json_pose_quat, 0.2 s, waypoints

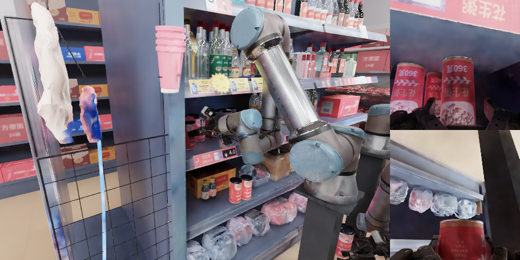R -31 103 -28, 79 47 -39, -51 86 0, 65. L 511 467 431, 93 11 -34, -11 99 0, 75. Camera -201 1040 702, 75 -60 -27, -63 -78 -1
{"right": {"position": [-0.031, 0.103, -0.028], "rotation": [0.531, -0.220, 0.805, 0.147], "gripper": 0.065}, "left": {"position": [0.511, 0.467, 0.431], "rotation": [0.573, -0.047, 0.818, 0.032], "gripper": 0.075}}

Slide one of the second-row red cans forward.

{"right": {"rotation": [0.531, -0.221, 0.804, 0.148], "gripper": 0.024}, "left": {"position": [0.507, 0.466, 0.435], "rotation": [0.574, -0.047, 0.817, 0.032]}}
